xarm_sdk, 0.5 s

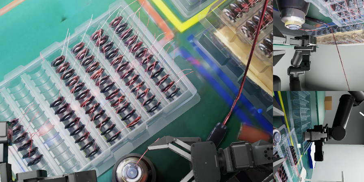R 207 -21 122, 50 86 -3, 86 -50 1, 75. L 264 86 150, -46 -89 -7, -6 -6 100, 17. Camera 187 32 884, 21 -15 -97, -60 -80 0
right.set_servo_cartesian([206.6, -20.6, 121.7, 164.9, -88.0, 75.0])
right.set_gripper_position(598)
left.set_servo_cartesian([264.3, 85.6, 150.0, 94.3, -1.4, -27.2])
left.set_gripper_position(135)

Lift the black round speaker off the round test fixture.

right.set_servo_cartesian([206.1, -19.8, 121.5, 168.9, -88.0, 71.1])
right.set_gripper_position(600)
left.set_servo_cartesian([260.5, 75.3, 148.0, 89.7, -0.2, -29.9])
left.set_gripper_position(127)
